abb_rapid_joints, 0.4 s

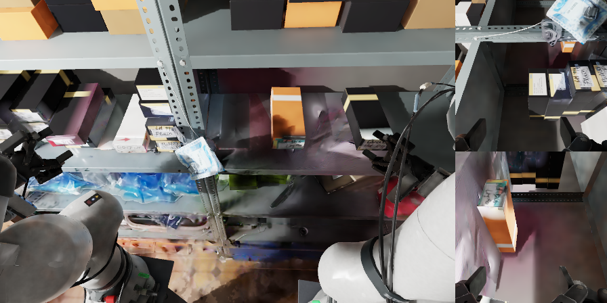R joints -16 14 -30 -149 89 83 107, 446 -377 127, 66 75 -2, 0 2 100, 89. L joints 62 -33 32 -167 -53 77 -134, 237 434 281, 80 -60 1, 0 -1 -100, 89. Camera -114 -64 796, 57 13 -81, 15 -99 -5
T_ROB_R: MoveAbsJ [-15.8,13.6,-29.9,-149.1,88.6,83.4,107.4], vmax, fine, tool0;
T_ROB_R: g_MoveTo 89.2;
T_ROB_L: MoveAbsJ [62.1,-33.2,31.5,-166.7,-53.1,77.2,-134.3], vmax, fine, tool0;
T_ROB_L: g_MoveTo 88.6;

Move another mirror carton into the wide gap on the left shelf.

T_ROB_R: g_MoveTo 88.9;
T_ROB_L: MoveAbsJ [68.8,-40.7,31.3,-166.2,-50.7,71.8,-141.4], vmax, fine, tool0;
T_ROB_L: g_MoveTo 89.2;
